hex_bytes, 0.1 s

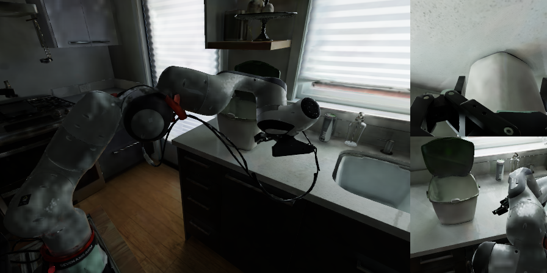R 271 430 803, -10 70 71, -99 0 -13, 89. Camera 557, -1 45 90, 100 2 0

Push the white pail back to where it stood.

done
